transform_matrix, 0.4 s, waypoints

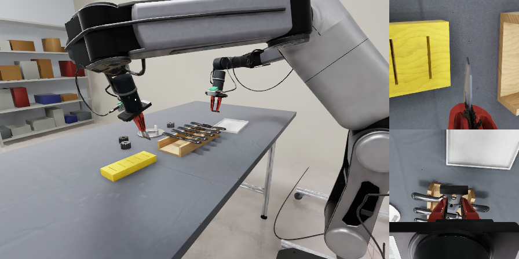R 376 -234 124, 2 27 -96, -99 -11 -5, 22. L 435 234 131, 1 -38 -92, -18 -91 37, 1. Camera -85 760 353, 48 -82 -30, -86 -51 0
right matrix: 0.116 -0.993 0.023 0.376 -0.958 -0.105 0.268 -0.234 -0.264 -0.053 -0.963 0.124; gripper: 0.022
left matrix: 0.983 -0.181 0.013 0.435 -0.162 -0.910 -0.381 0.234 0.081 0.373 -0.924 0.131; gripper: 0.001

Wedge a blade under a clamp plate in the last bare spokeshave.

right matrix: -0.010 -0.990 0.139 0.386 -0.794 0.093 0.601 -0.061 -0.608 -0.104 -0.787 0.131; gripper: 0.005
left matrix: 0.969 -0.240 -0.065 0.404 -0.211 -0.655 -0.726 0.107 0.131 0.717 -0.685 0.118; gripper: 0.000
